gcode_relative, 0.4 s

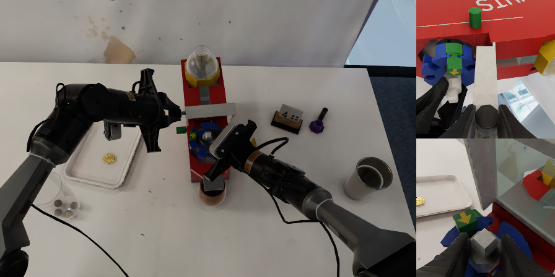R 376 -23 203, 64 68 -36, 76 -62 19, 26. L 384 59 287, 42 -54 -73, 90 11 43, 19. Camera -5 -18 854, 50 0 -86, 2 -100 1

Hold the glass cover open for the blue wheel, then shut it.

T1 G91 G1 X-1.5 Y1.4 Z0.3 A0.0 B0.0 C0.0 S15.8
T2 G91 G1 X0.0 Y0.0 Z0.0 A0.0 B0.0 C0.0 S13.0
